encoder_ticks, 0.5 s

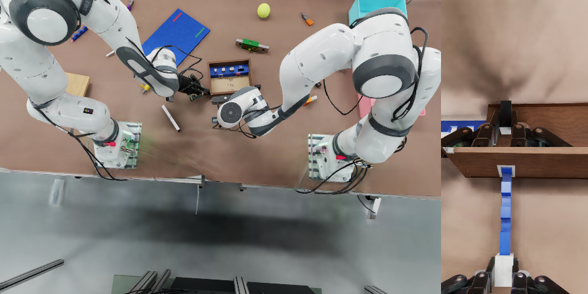R joints 55 25 24 -129 -54 148 115, 112 -1 21, 26 4 -97, 16 -99 0, 20. L joints -7 18 -42 -147 -148 156 2, 252 113 39, 12 -70 -70, 99 16 0, 15. Camera -246 9 1035, 22 1 -98, 6 -100 0
2679,2337,2322,578,1439,3734,3360,20,1973,2256,1564,371,368,3818,2065,15

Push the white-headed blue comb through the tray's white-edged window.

2688,2343,2317,581,1439,3736,3364,0,1973,2256,1564,371,367,3818,2065,0
